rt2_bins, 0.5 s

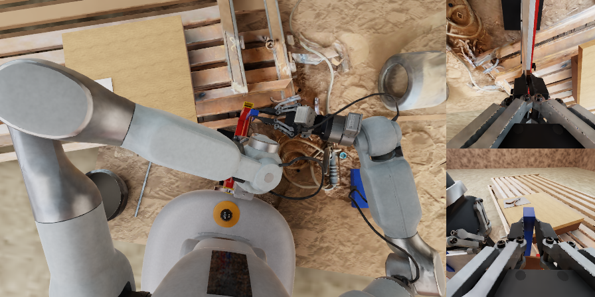R 419 -29 538, 10 97 -21, 99 -11 -1, 14. L 360 -18 443, 31 2 -95, 11 99 6, 4. Camera 258 37 1233, 8 1 -100, 13 -99 0

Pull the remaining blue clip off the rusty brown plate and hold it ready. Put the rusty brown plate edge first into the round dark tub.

0 128 128 135 128 128 128 255 128 128 128 128 128 128 255
